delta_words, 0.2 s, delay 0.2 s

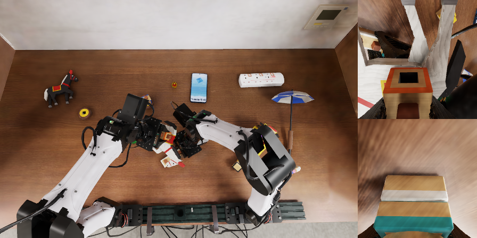R 17 845 215, -31 93 -21, 56 0 -83, 31. L -39 703 239, 56 81 18, 30 -40 87, 31. Camera 860, 1 92 39, 100 -1 0

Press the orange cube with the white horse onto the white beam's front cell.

R right 1 up 27 away 2 tipaway 2 cw 1 tipleft 2 close 31 L right 22 near 18 tipaway 1 cw 4 tipright 6 close 31
